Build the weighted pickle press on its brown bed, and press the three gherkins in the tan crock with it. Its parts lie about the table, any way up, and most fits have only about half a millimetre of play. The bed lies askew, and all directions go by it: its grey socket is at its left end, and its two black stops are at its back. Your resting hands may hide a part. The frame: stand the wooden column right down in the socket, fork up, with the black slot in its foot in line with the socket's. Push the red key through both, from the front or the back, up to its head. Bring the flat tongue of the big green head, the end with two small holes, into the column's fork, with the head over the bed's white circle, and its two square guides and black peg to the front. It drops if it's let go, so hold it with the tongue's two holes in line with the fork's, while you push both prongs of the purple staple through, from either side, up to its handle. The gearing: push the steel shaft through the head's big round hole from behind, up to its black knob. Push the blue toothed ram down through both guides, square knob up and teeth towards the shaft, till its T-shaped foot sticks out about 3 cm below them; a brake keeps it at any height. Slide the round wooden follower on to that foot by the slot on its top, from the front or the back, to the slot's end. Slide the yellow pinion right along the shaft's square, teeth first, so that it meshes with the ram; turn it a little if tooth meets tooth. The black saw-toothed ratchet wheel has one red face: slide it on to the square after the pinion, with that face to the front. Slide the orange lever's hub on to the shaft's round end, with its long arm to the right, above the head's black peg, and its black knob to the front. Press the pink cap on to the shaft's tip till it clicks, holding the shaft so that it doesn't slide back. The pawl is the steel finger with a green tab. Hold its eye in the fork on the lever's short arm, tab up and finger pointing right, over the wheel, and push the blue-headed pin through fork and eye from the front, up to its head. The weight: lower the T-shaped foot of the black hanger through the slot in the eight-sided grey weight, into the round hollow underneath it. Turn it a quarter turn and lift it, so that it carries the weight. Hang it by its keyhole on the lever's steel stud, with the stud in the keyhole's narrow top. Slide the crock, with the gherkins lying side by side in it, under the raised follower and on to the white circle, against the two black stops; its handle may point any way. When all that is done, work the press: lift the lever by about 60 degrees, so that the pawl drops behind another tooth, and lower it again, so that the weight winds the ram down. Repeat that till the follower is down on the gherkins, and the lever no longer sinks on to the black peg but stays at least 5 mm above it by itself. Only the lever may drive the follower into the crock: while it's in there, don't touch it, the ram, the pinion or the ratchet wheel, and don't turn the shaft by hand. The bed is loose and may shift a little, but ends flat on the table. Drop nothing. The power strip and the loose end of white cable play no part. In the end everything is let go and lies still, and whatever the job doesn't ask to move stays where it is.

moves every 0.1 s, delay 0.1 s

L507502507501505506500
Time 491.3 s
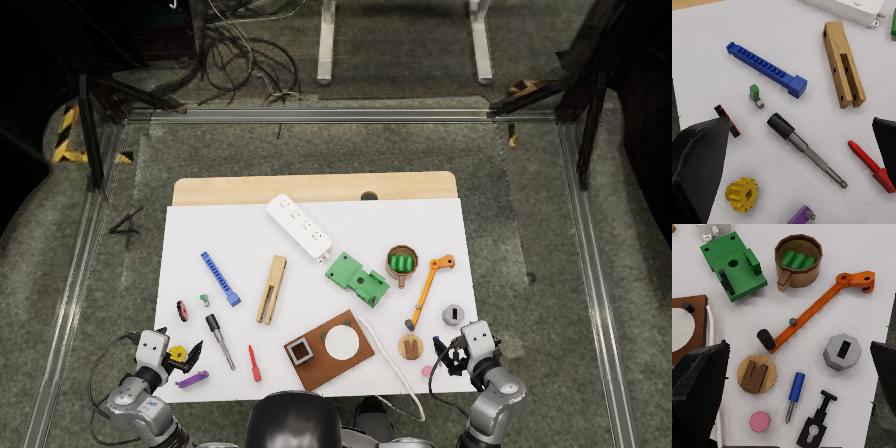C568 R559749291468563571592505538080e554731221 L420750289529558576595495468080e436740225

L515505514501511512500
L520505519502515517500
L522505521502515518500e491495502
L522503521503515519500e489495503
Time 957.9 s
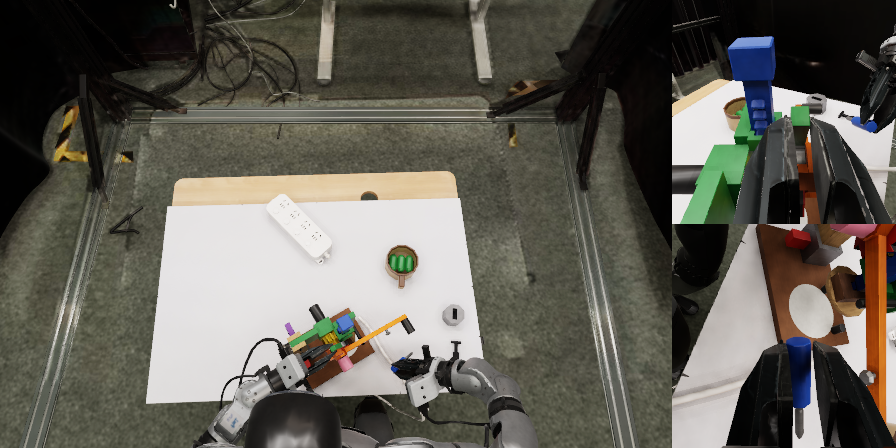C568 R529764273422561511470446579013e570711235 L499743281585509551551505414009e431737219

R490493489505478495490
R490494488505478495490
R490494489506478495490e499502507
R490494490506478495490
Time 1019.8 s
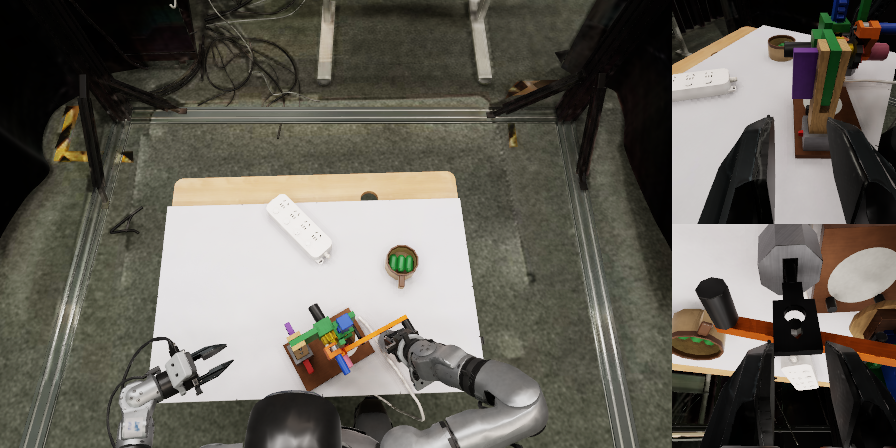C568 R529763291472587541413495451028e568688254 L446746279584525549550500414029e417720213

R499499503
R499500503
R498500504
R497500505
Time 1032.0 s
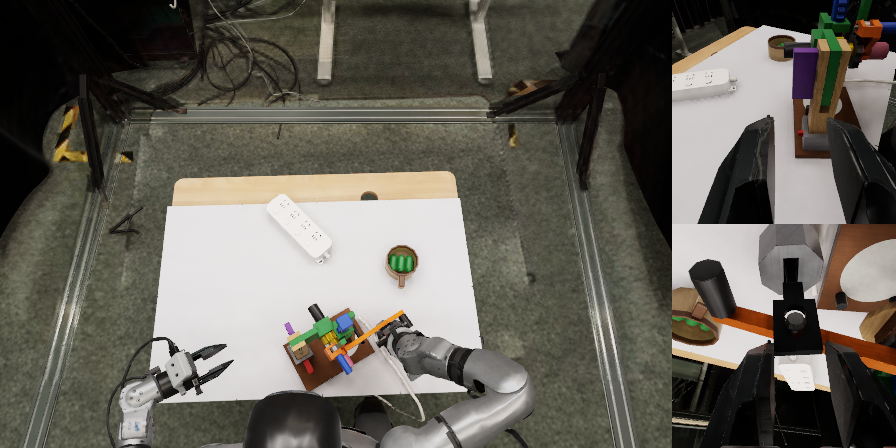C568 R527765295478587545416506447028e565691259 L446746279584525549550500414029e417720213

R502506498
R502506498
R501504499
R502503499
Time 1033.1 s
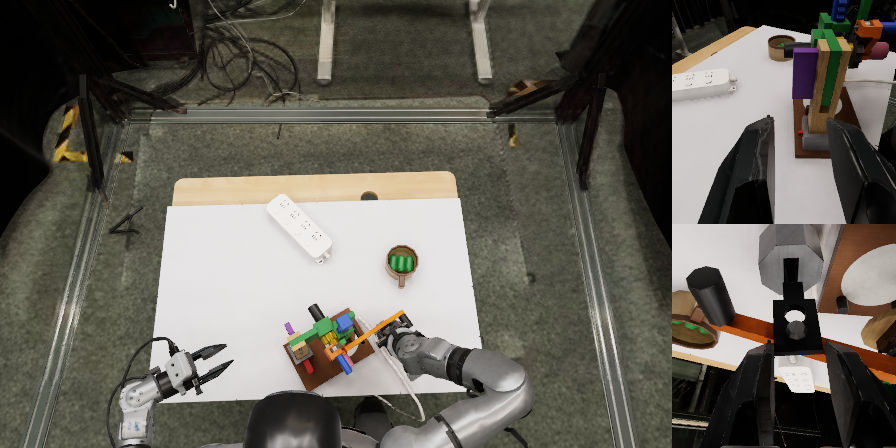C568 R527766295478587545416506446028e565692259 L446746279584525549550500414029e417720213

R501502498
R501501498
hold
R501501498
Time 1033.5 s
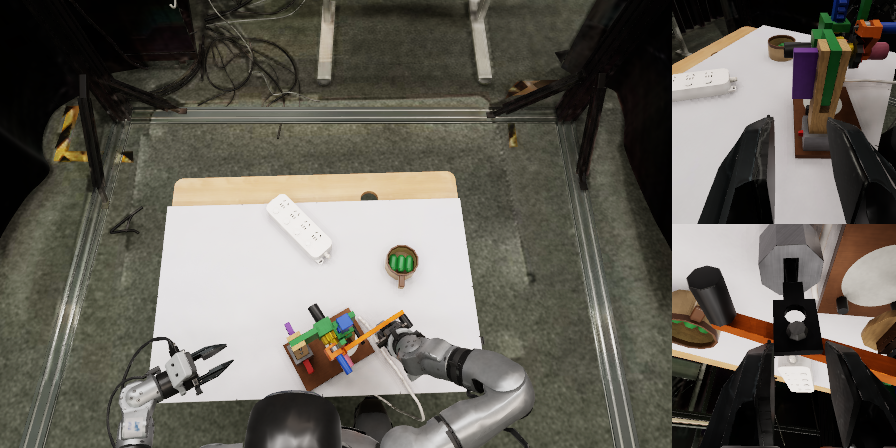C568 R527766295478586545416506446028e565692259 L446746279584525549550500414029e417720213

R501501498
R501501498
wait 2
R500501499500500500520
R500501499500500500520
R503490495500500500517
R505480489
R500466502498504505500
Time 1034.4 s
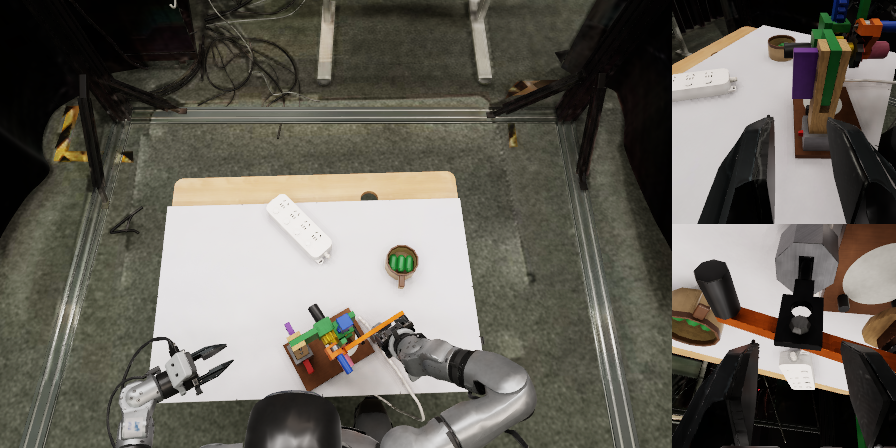C568 R529762295478586547416508447046e566689258 L446746279584525549550500414029e417720213

R491460516496508511500
R488464528496513516500
R490472530495515518500
R492479532497516519500
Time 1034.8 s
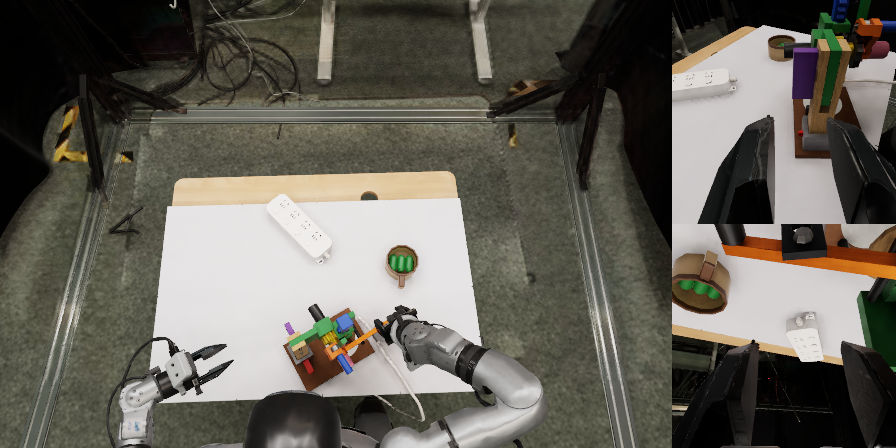C568 R525750302471583548410494456046e566684256 L446746279584525549550500414029e417720213

R491479532499516519500
R494481530500517519500
R495482530502517519500
R497484528503517519500
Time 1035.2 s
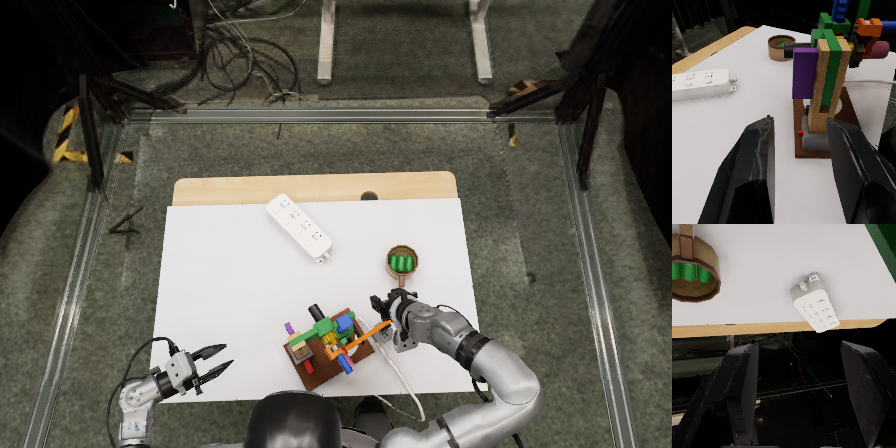C568 R523744312464577553407475473046e566684258 L446746279584525549550500414029e417720213

R498486526503517518500
R500488524504517518500
R500489523504517518500
R502490522505517518500
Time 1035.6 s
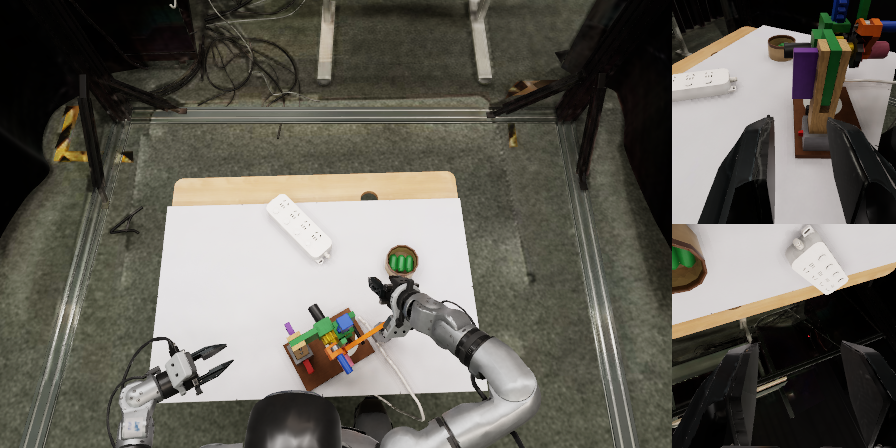C568 R523742319461568562410457490046e565687258 L446746279584525549550500414029e417720213

R503490522506517518500
R504492521506518517500
R504492520506518517500
R505492519506518517500e501518500
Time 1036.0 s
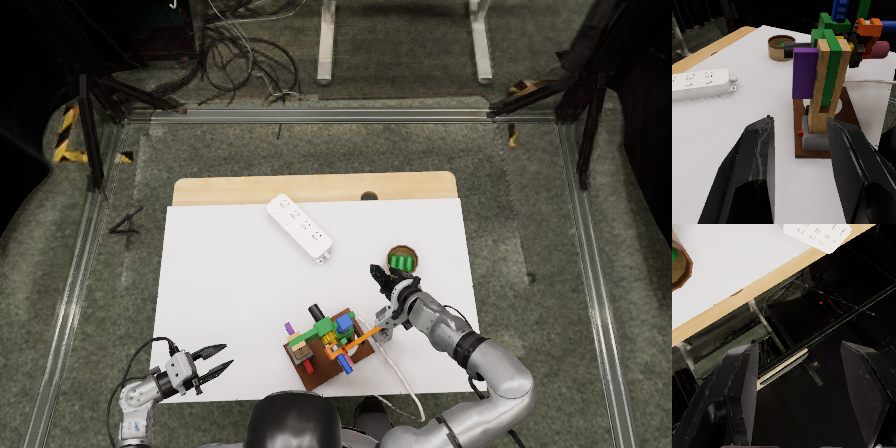C568 R524741324463557573419441505046e566691259 L446746279584525549550500414029e417720213

R506493517507517517500e500519499
R506492517508517517495
R507490518509517517495
R509495516507518517500
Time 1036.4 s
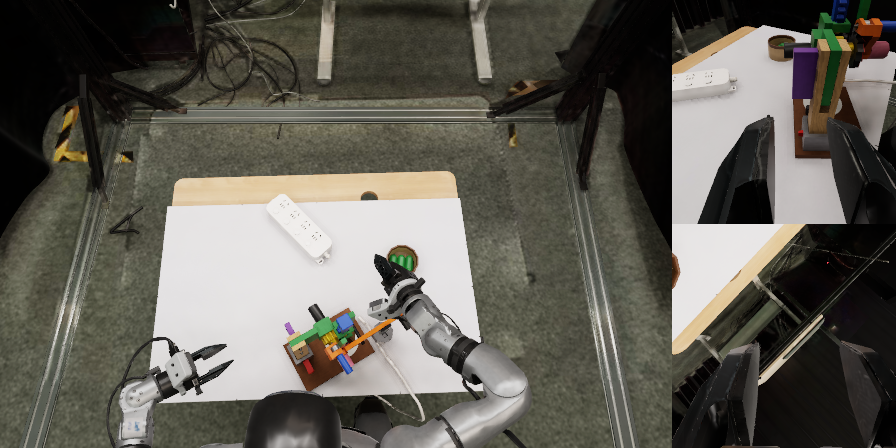C568 R525742329469546583434427516042e565697259 L446746279584525549550500414029e417720213

R509496514506518517500
R510497513506518517500
R511498512506518516500
R508497509505512511500
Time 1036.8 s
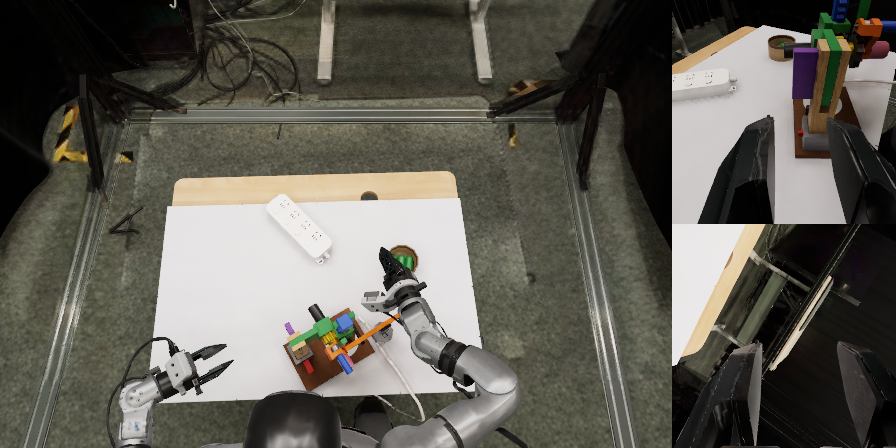C568 R527743332478537590453415523042e564703260 L446746279584525549550500414029e417720213

R508497508505511510500
R507498508504511510500
R505500507504511511500
R507499507504512511500
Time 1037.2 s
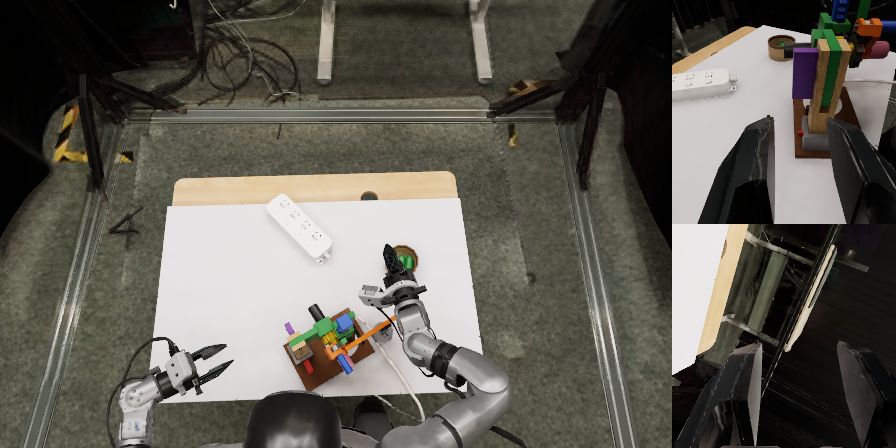C568 R529744334486532594466409526042e562709260 L446746279584525549550500414029e417720213

R508500506504513512500
R507500506503512511500
R505498504502507507500
R504497503502503503500
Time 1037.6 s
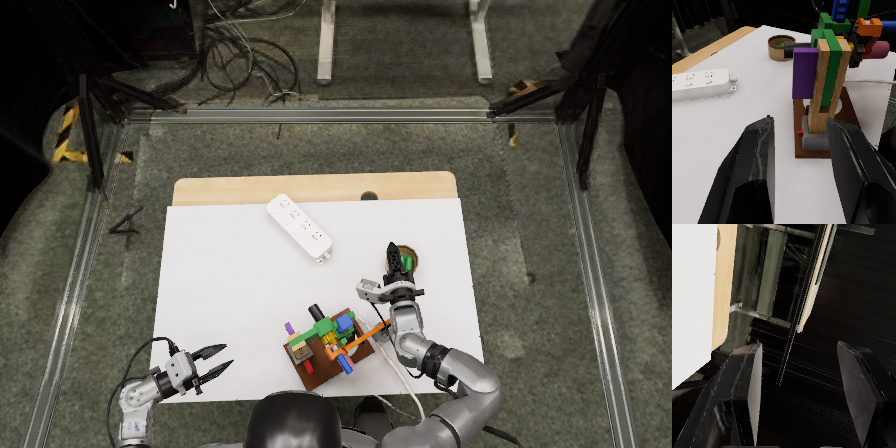C568 R531745335495528596479406527042e560713260 L446746279584525549550500414029e417720213

R501497502
R500497502
R499498502
R499497502
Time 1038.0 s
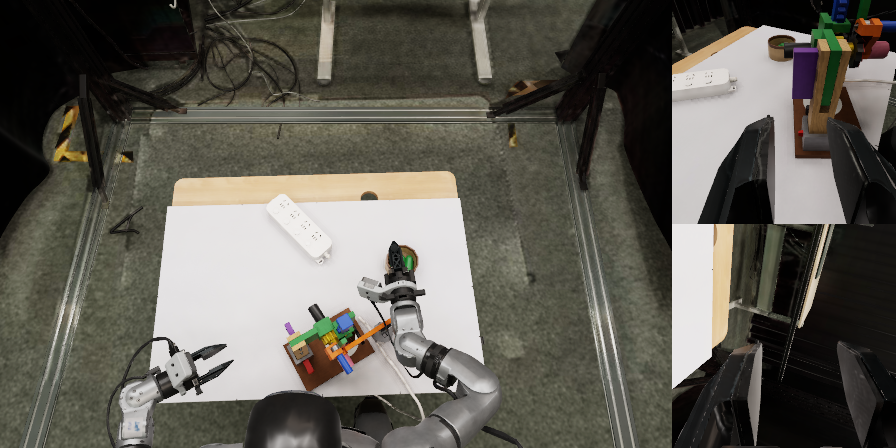C568 R532745335496528596480406526042e559713260 L446746279584525549550500414029e417720213

R499498502
R499498502
R499498502
R498497502
R498497501
R498498501
R498497501
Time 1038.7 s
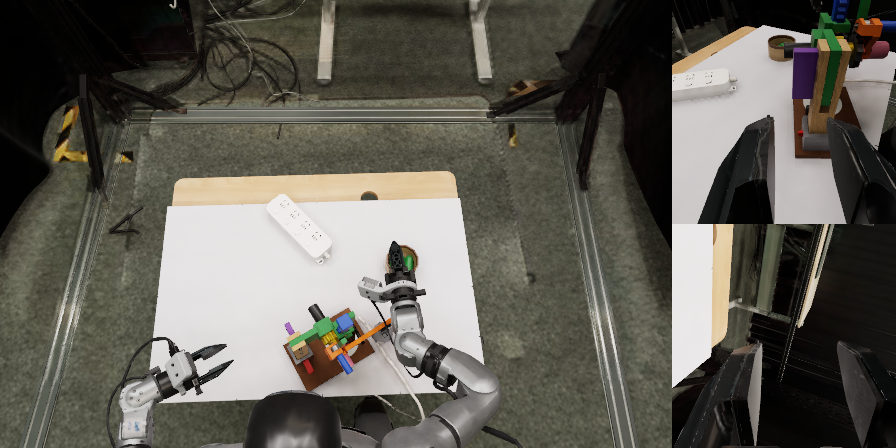C568 R532745335496528596480406526042e559713260 L446746279584525549550500414029e417720213

R498498501
R497498501
R498498501
R498497502
R498497502
R498498502
R498497502
R498497502
R498497501
R498497501
R498497502
R498497502
R500500503501506507500
R503503504502511513500
R507505504503516517500
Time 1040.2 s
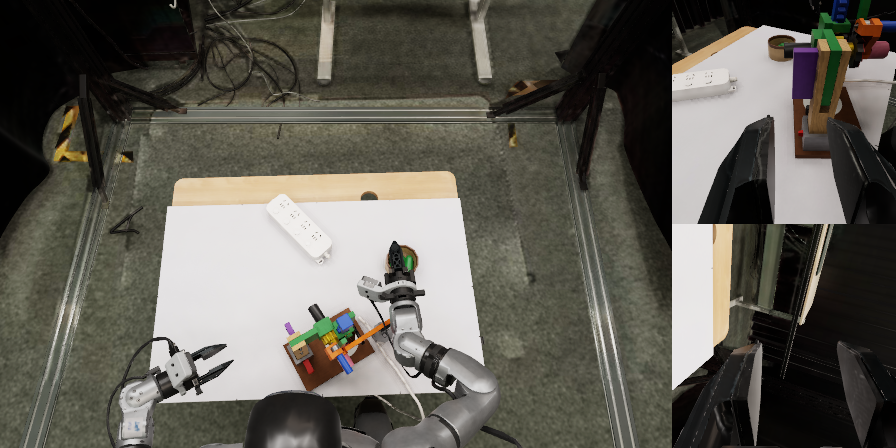C568 R531746335498527596487405527042e558715260 L446746279584525549550500414029e417720213

R510505505503517517500
R509504504503517517500
R509505504503517517500
R509506502502517517500
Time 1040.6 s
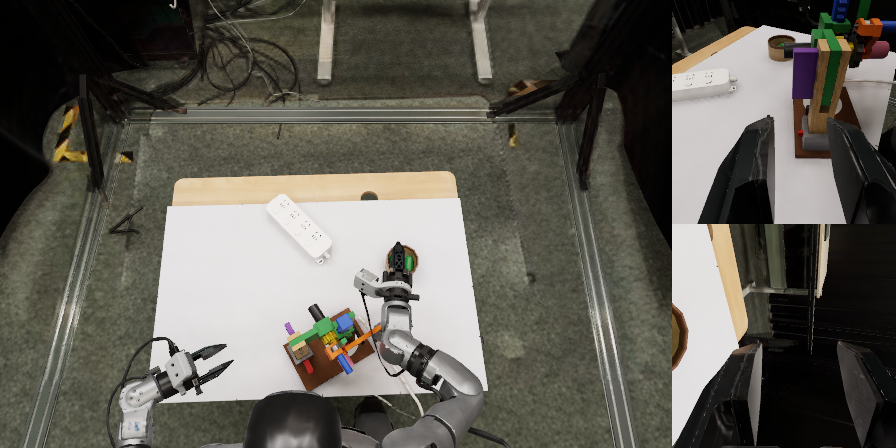C568 R534749336513527595511404526042e553722259 L446746279584525549550500414029e417720213

R508507502502516518500
R508507501501516518500
R507508500500516519500
R506509499500515519500
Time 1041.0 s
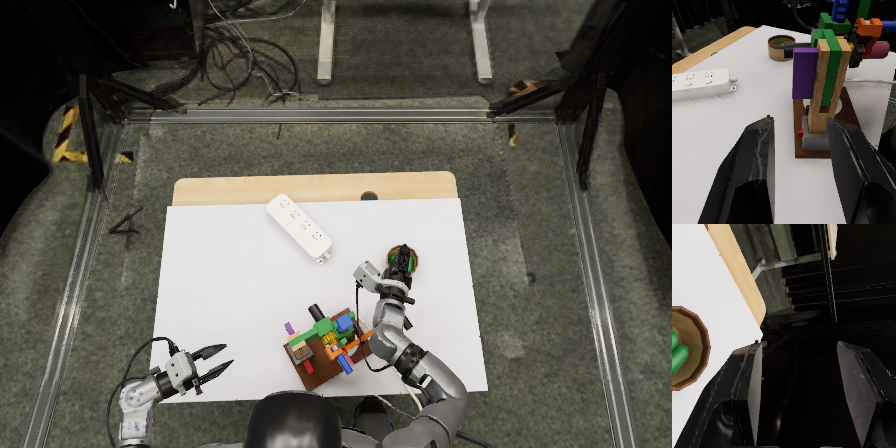C568 R536752336526531592535409521042e547727259 L446746279584525549550500414029e417720213

R505510499499515519500
R504510498499514519500
R503511498498514519500
R502511497498513519500
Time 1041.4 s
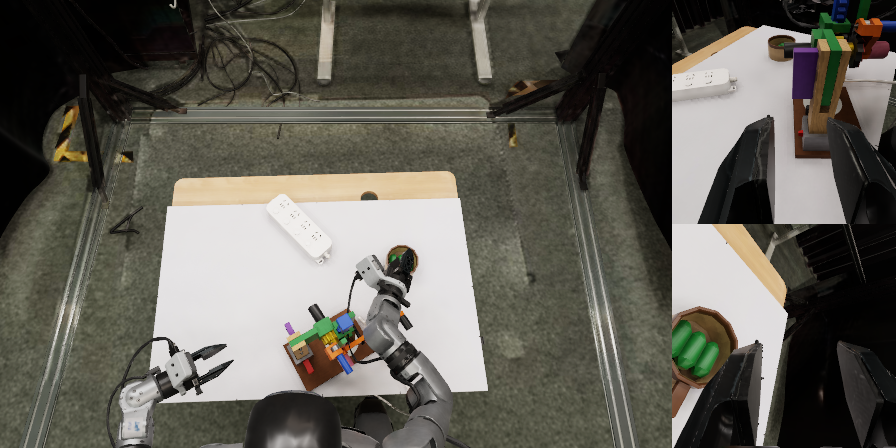C568 R538756335534540585556419515042e542730258 L446746279584525549550500414029e417720213

R501512496497513520500
R500511496497512520500
R500513495496511521500
R499513495496510521500
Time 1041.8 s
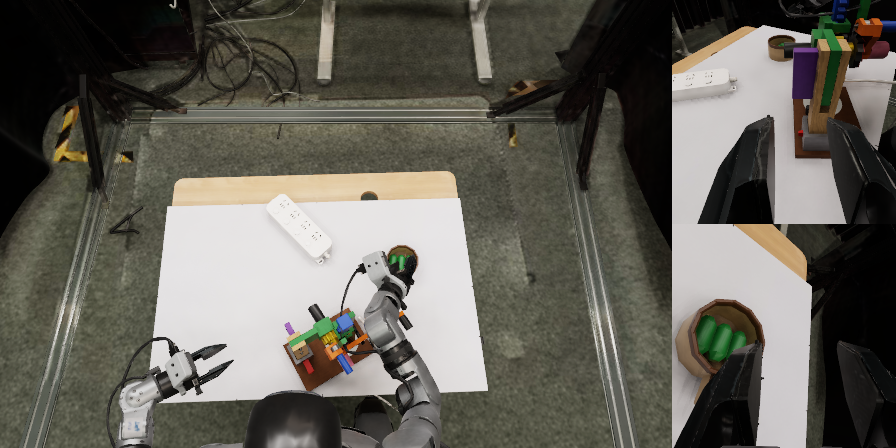C568 R540761333537552577575434509042e538731258 L446746279584525549550500414029e417720213

R497513495496510521500
R495514495495509521500
R495514495495509522500
R494513495495508522500
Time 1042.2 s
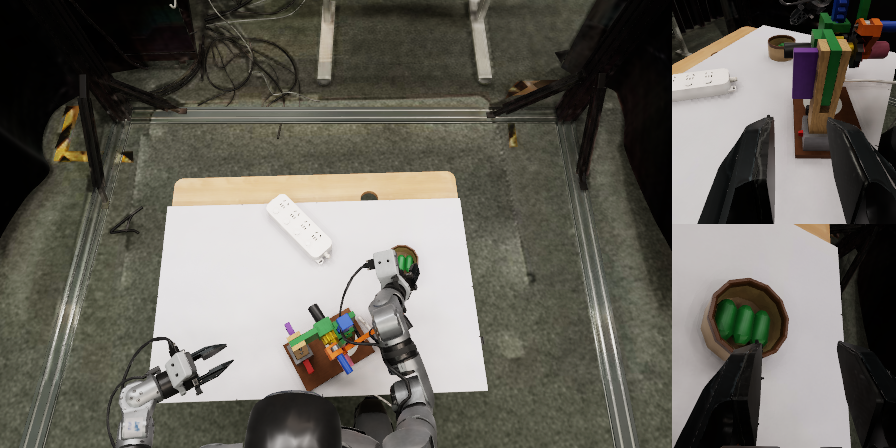C568 R541766330534566567588453501042e536732259 L446746279584525549550500414029e417720213

R493513495495507522500
R492514494494505522500
R491515495494505523500
R490516494494504523500
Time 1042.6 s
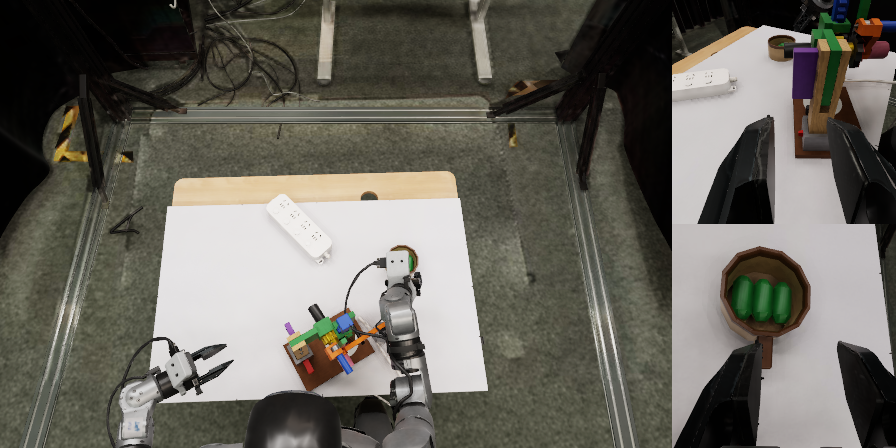C568 R541772327523579557597475495042e536732259 L446746279584525549550500414029e417720213

R492515495495503521500
R492510497497501516500
R492508502499500511500
R492507505501499507500
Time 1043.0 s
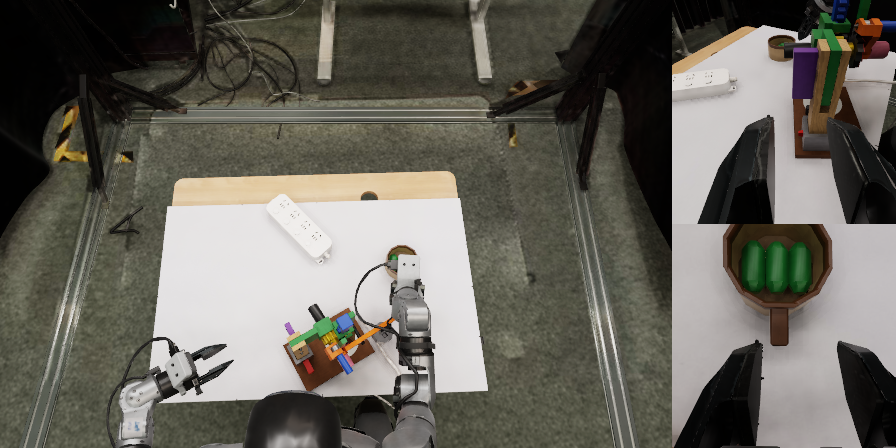C568 R541777324511586550599493491042e537731260 L446746279584525549550500414029e417720213

R493506507501499505500
R493505507502499504500
R493504507502499504500
R494504507502499504500
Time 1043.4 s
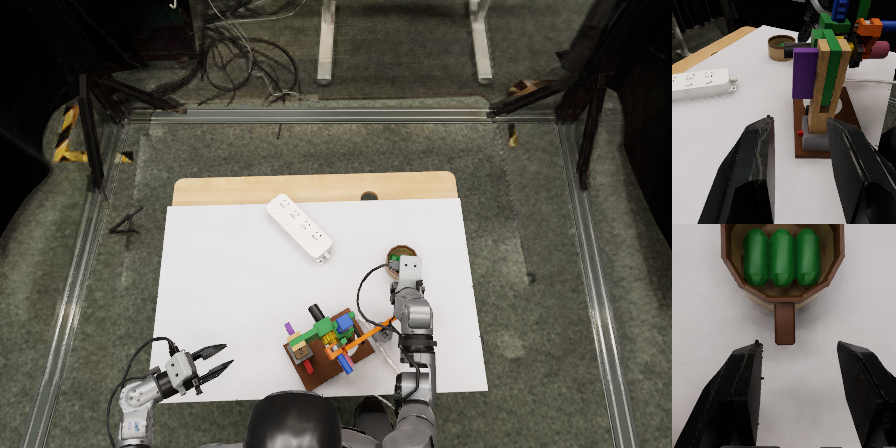C568 R541781324508587549599497490042e537730260 L446746279584525549550500414029e417720213

R494504507501499503500
R495501507502498502500
R495498506502498501500
R494496506503498501500
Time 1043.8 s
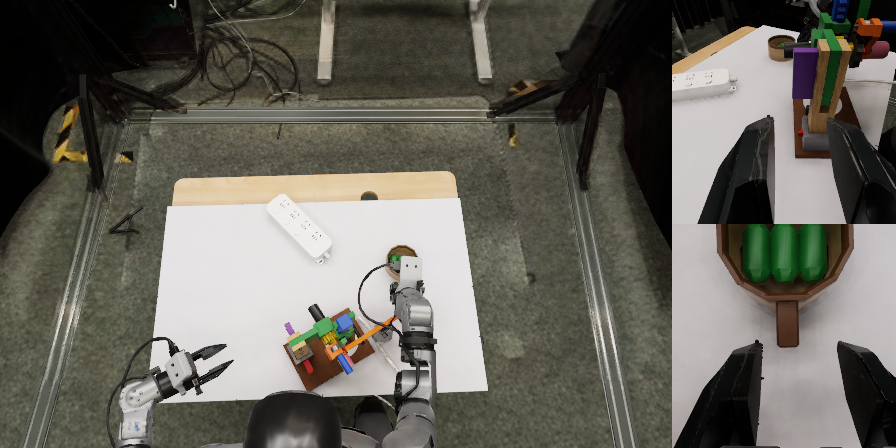C568 R541783324505587548599500490042e537730261 L446746279584525549550500414029e417720213

R494496505
R494496505
R494496505
R494496505
R494496505
R494496505
R494496505
R495497505
R495497504
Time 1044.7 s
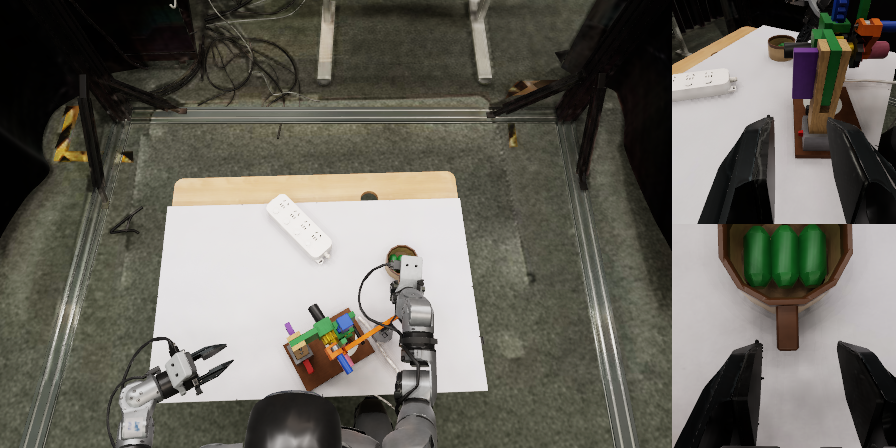C568 R541783325505587549599500490042e537730261 L446746279584525549550500414029e417720213

R495497504
R495498503
R495498503
R495498503
R495498503
R495498503
R496498503
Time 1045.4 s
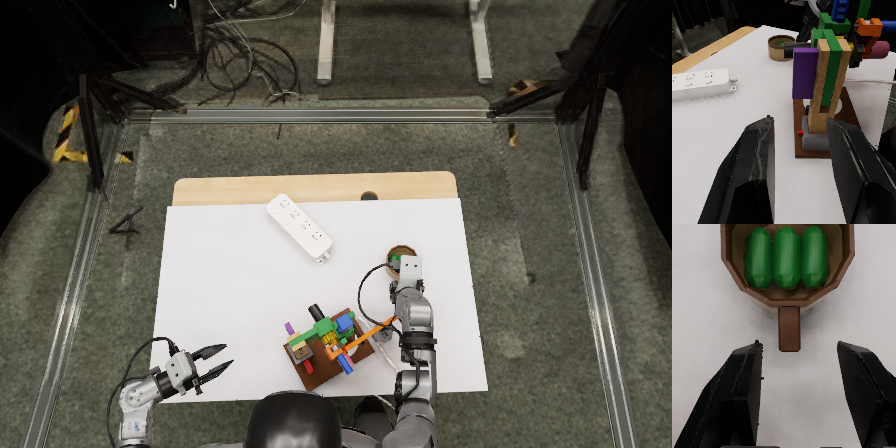C568 R540782325505587549600500491042e537730261 L446746279584525549550500414029e417720213

R497498503
R498498502
R498498502
R498498502
R498498501
R499498501
R498501503
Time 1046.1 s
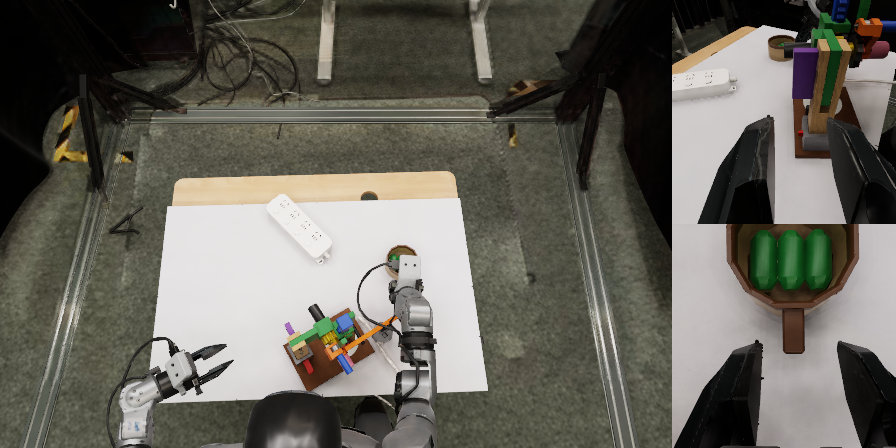C568 R540782325504586550600500491042e537730261 L446746279584525549550500414029e417720213

R499505504500499500500
R499506504
R500507505
R502507505
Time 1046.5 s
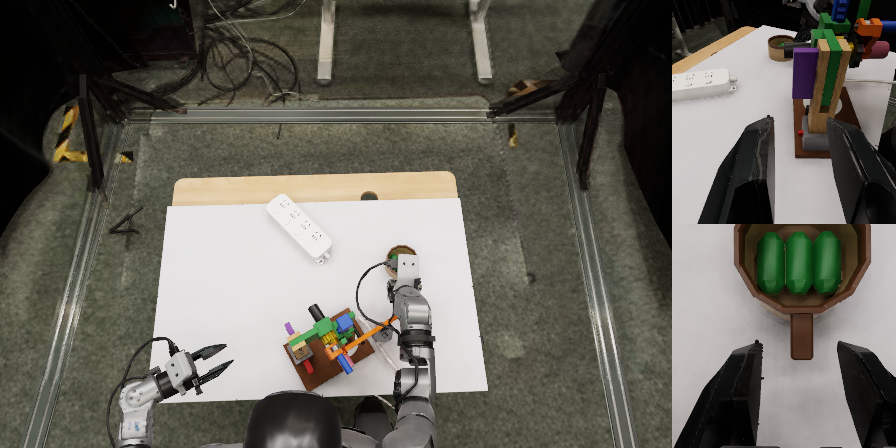C568 R539784326503586550600502492042e537729262 L446746279584525549550500414029e417720213

R503507505
R503507504
R503507504500499499500
R503508505
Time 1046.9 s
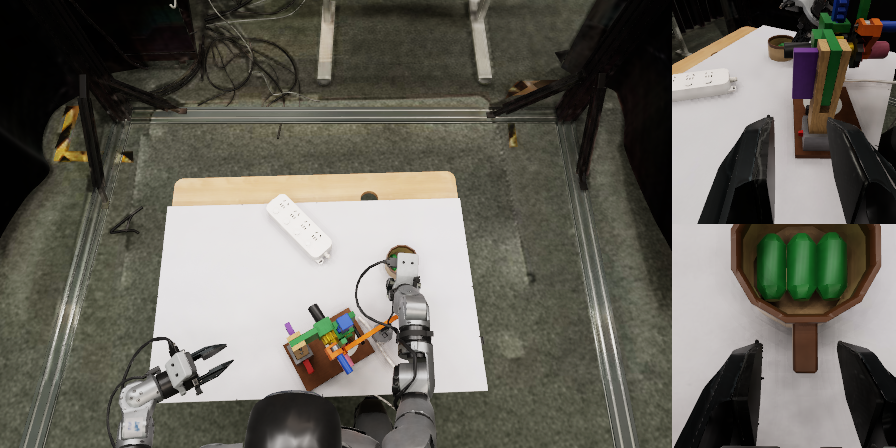C568 R539786328502586550600502492042e536727265 L446746279584525549550500414029e417720213

R503507505
R504508504
R504505502
R504503500
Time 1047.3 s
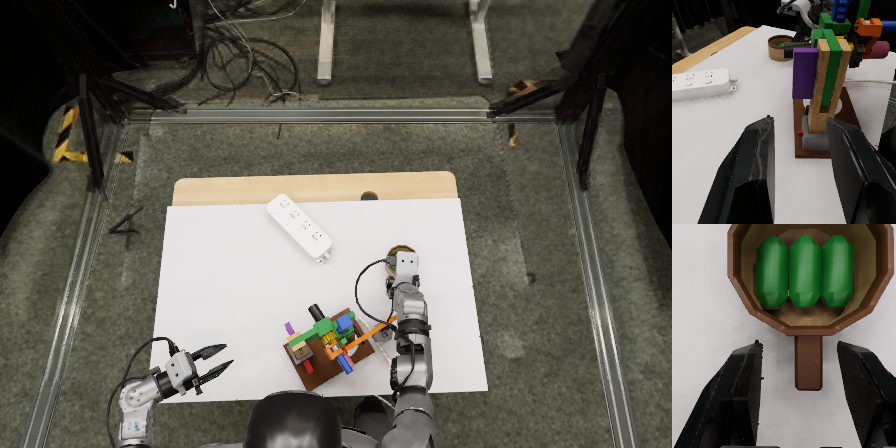C568 R539789329502586551600502492042e535725268 L446746279584525549550500414029e417720213

R503501500
R503499501500499499460
R503500500499499498460
R502499501500499498472
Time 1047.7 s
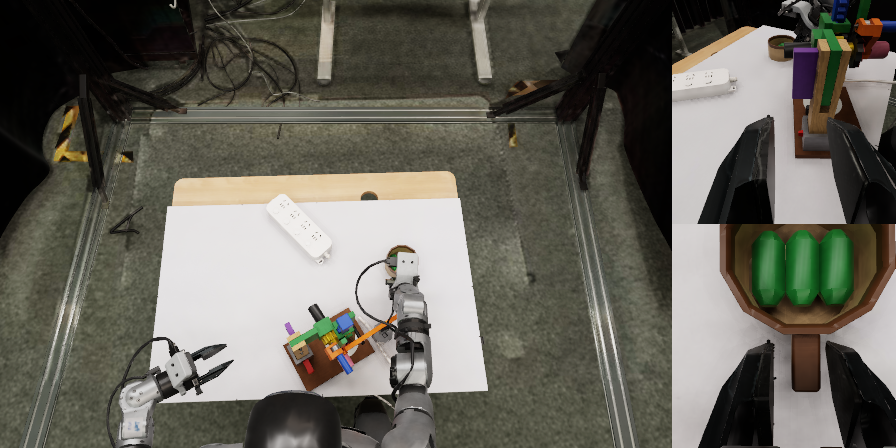C568 R540789329502586550600502492014e535724268 L446746279584525549550500414029e417720213

R501499501500500499487
R501498501500500499487
R501499501500499499487
hold
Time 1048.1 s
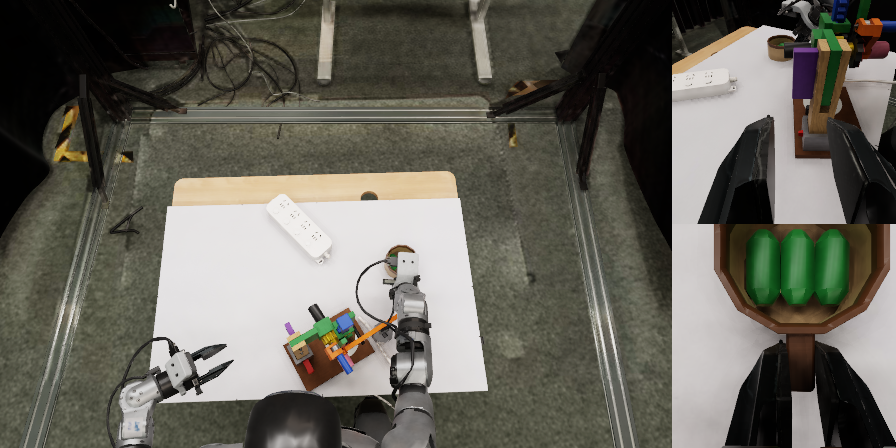C568 R539789329502587550600502492014e535724268 L446746279584525549550500414029e417720213

R501499501
R501499501
R501498501
R501499501
R501499501
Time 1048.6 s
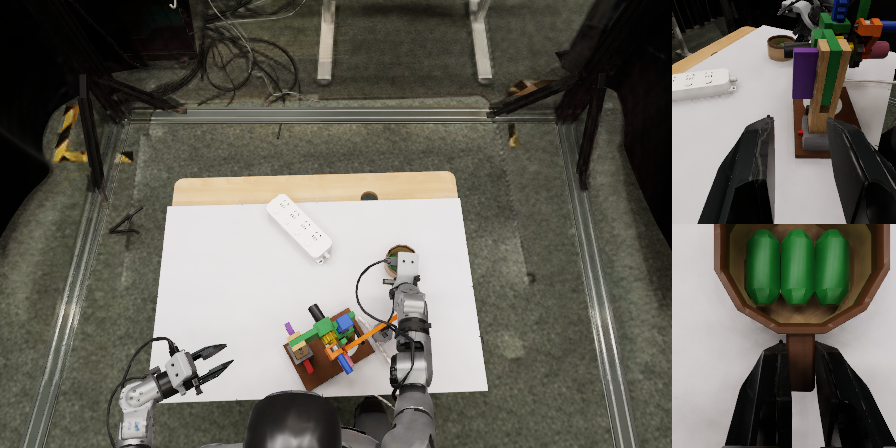C568 R539789329502587550600502492014e535724268 L446746279584525549550500414029e417720213

R501499501
R501498501
R501499501
R501499501
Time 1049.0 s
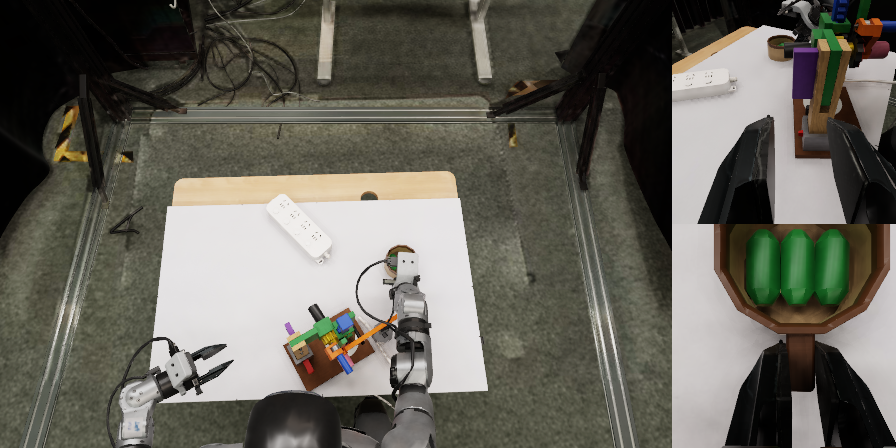C568 R539789329502587550600502492014e535724268 L446746279584525549550500414029e417720213

R501499502
R501499502
R501499501
R501499501
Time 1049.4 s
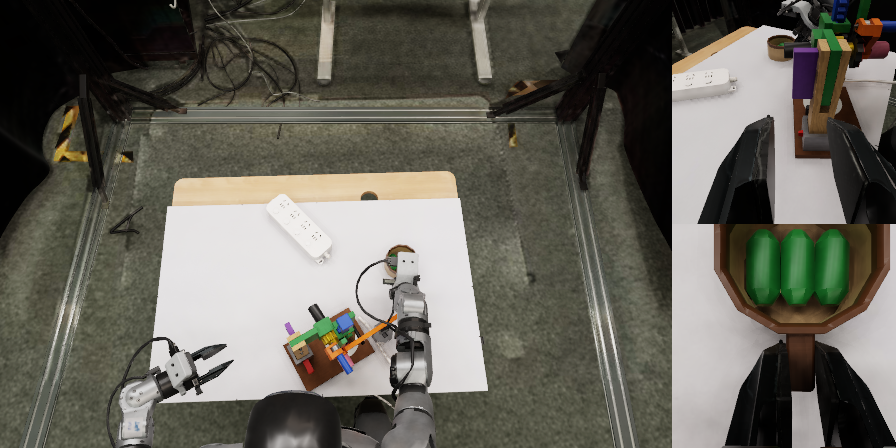C568 R539789329502586550600502492014e535724269 L446746279584525549550500414029e417720213

R501498501
hold
R501499501
R501499501
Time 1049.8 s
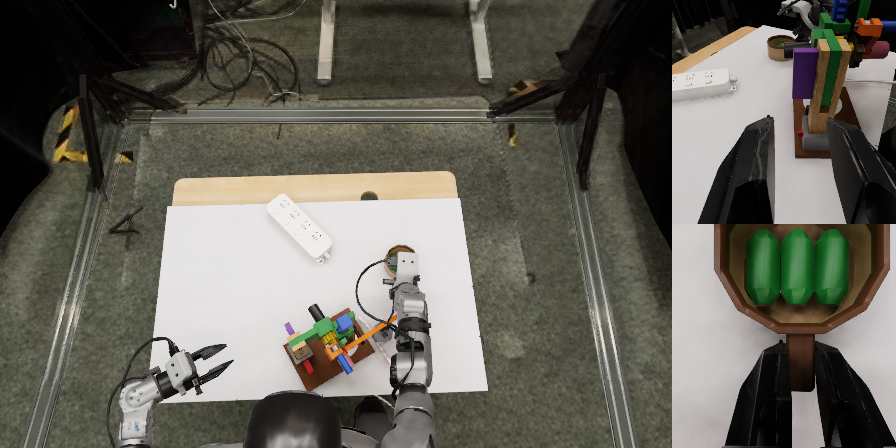C568 R539789329502587550600502492014e535724268 L446746279584525549550500414029e417720213

R502499501
R501499501
R501499501
R501499501
R501499501
R501499501
R501499501
R501490501
R501480501
R507461503501496500490
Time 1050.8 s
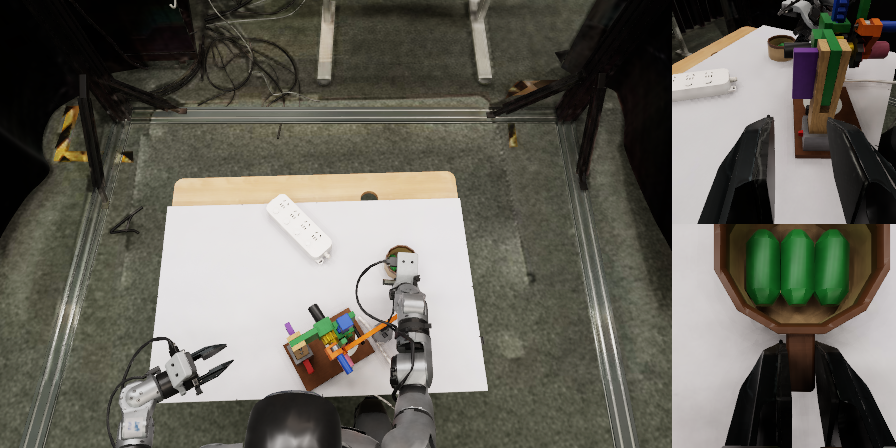C568 R540788328503587549600500494014e537724267 L446746279584525549550500414029e417720213

R513447505502492500490
R518442500501485500490
R515445494500480501490
R514451486500477501490
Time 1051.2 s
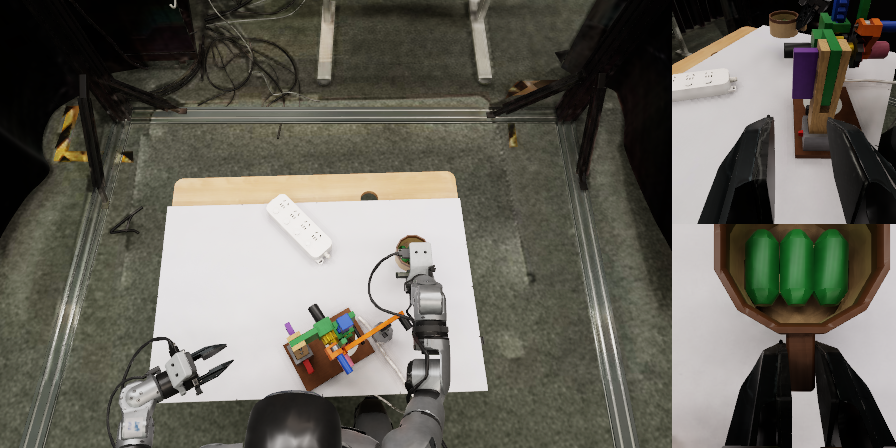C568 R548769329499586550600498507014e546722264 L446746279584525549550500414029e417720213

R510455481500476502490
R505461474499476502490
R502463471500477502490
R498471466500478502490
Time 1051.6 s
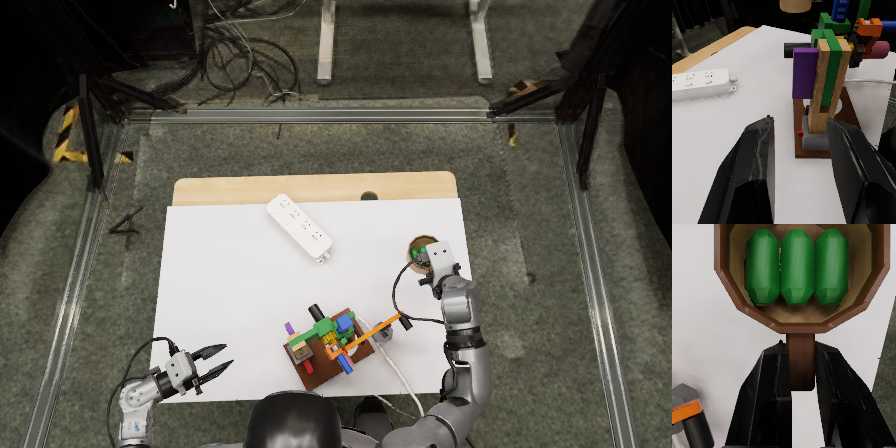C568 R554755321486587547594497533014e559714258 L446746279584525549550500414029e417720213

R495475465501479503490
R493479473502484503490
R493480475504486503490
R493482472504486503490
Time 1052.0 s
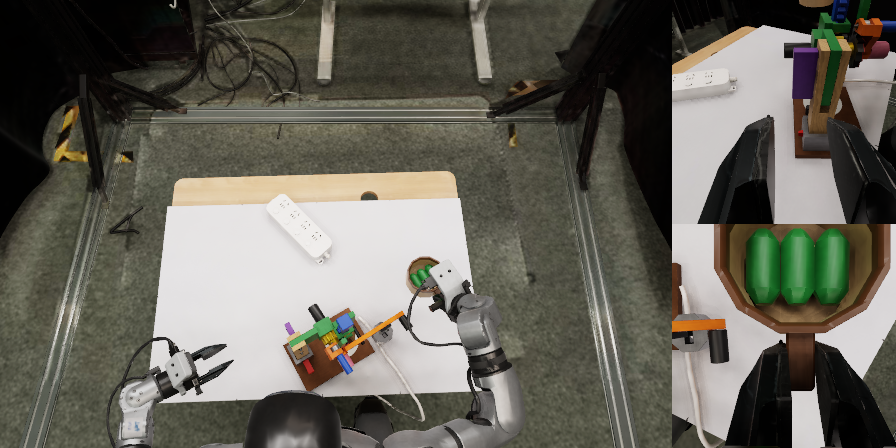C568 R553751308475588540585500553014e568709248 L446746279584525549550500414029e417720213

R495484473504488502490
R491485474505488502490
R490488473505488502490
R493490478505490501490
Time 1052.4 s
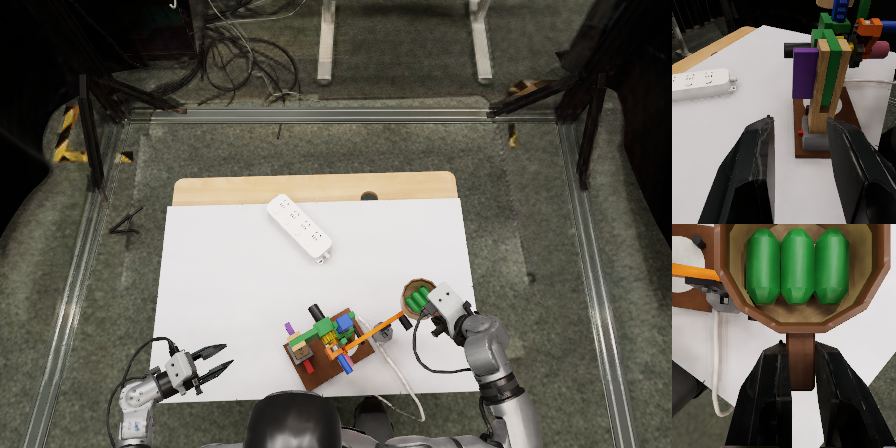C568 R551751294468589533575502566014e571707237 L446746279584525549550500414029e417720213

R492492481506491501490
R491496478506490500490
R491501475504491500490
R490504478505490499490
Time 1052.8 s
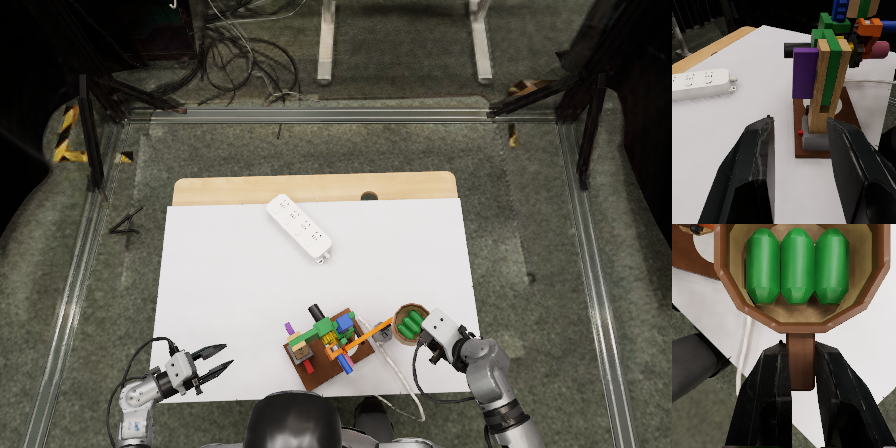C568 R546752283461588529566504575014e571706227 L446746279584525549550500414029e417720213

R489508479505491499490
R488513476504490498490
R486518480504491498490
R484524482503491498490
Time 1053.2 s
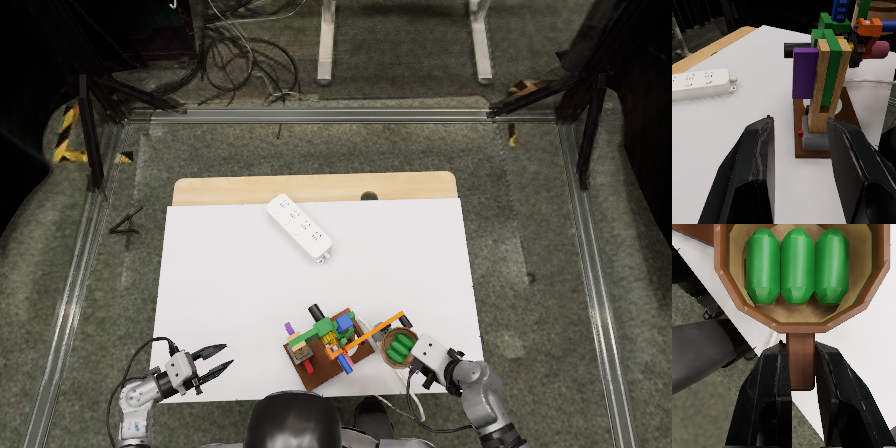C568 R541757274458587527556502583014e570707220 L446746279584525549550500414029e417720213

R482527482502492499490
R481531486501493499490
R480533490500494499490
R482532494500495499490
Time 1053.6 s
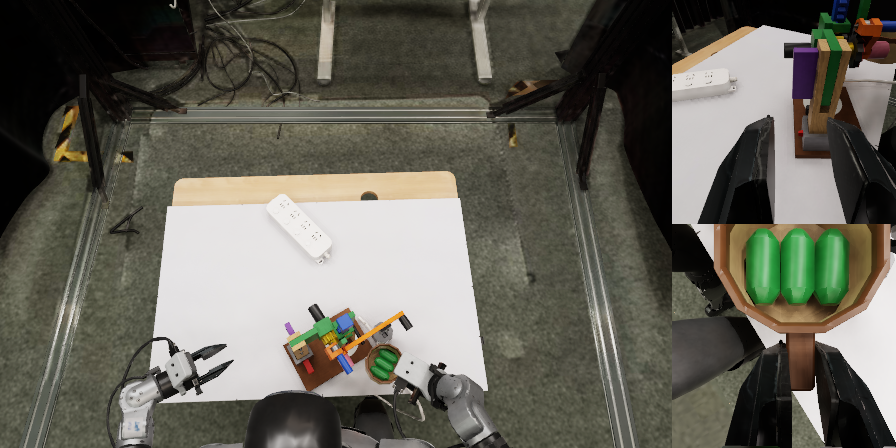C568 R533767270455586525547500588014e568711218 L446746279584525549550500414029e417720213

R485533497499497498490
R486531501499498499490
R488528504498498499490
R493523501498499498490
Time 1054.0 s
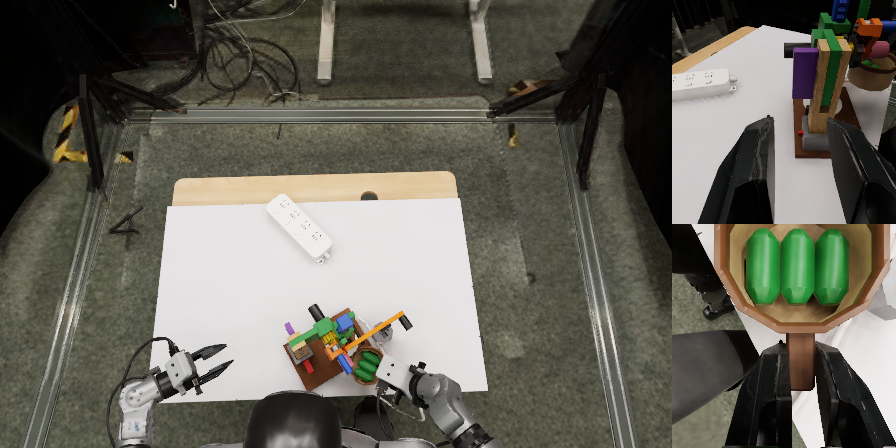C568 R526776271453585522543499590014e566718222 L446746279584525549550500414029e417720213

R495517502
R497514504
R499511506
R501510505
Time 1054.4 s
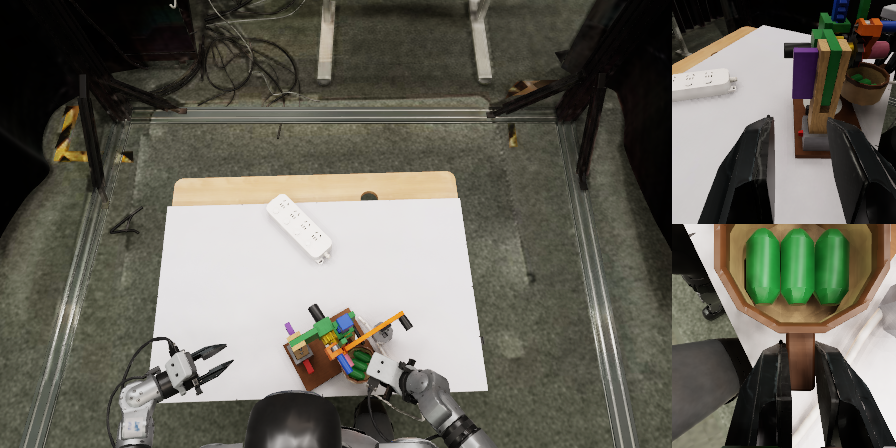C568 R522781273454586521541499591014e564722226 L446746279584525549550500414029e417720213

R501508504
R499507505
R499506506
R498505507
